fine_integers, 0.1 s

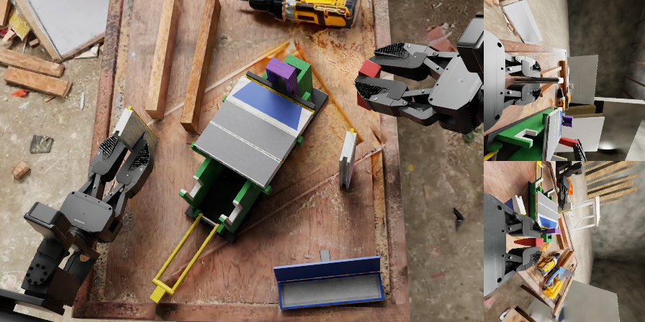R 469 -218 164, 70 57 -42, 63 -77 0, 22. L 534 154 66, 76 -64 -13, -64 -77 0, 15. Camera 141 -52 849, 36 5 -93, -29 -94 -17
46914,-21814,16351,-22447,-8051,-14302,2185,53399,15424,6552,19514,-7100,17096,1496

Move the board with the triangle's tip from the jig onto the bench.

46906,-21807,16341,-22460,-8045,-14290,566,53630,15321,6162,19488,-7054,17130,0
